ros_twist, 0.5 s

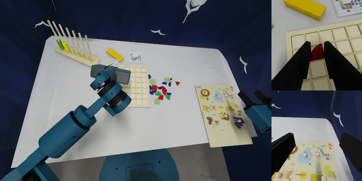R 378 -429 129, 93 -2 -37, -2 -100 -1, 72. L 572 120 29, 56 -16 -82, -28 -96 -1, 20. Camera 255 131 583, 35 -16 -92, -12 -99 12

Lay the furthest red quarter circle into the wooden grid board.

right_twist: {linear: {x: 0.000, y: -0.001, z: 0.000}, angular: {x: 0.00, y: 0.00, z: 0.00}}
right_gripper: {position: 0.072}
left_twist: {linear: {x: 0.001, y: 0.003, z: -0.007}, angular: {x: 0.00, y: 0.00, z: 0.00}}
left_gripper: {position: 0.019}
